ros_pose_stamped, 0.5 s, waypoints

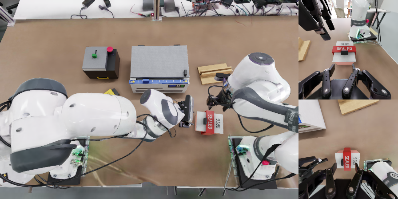R 189 -294 182, -20 4 -98, -15 -99 -1, 65. L 154 -178 113, -11 -70 -70, -99 15 1, 60. Camera -14 35 938, 32 2 -95, 0 -100 -2
right_pose: {position: {x: 0.1893, y: -0.2943, z: 0.1815}, orientation: {x: -0.992, y: 0.074, z: 0.103, w: 0.012}}
right_gripper: {position: 0.0654}
left_pose: {position: {x: 0.1543, y: -0.1783, z: 0.1132}, orientation: {x: 0.602, y: -0.699, z: 0.249, w: 0.295}}
left_gripper: {position: 0.0603}

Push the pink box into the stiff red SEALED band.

finished: true
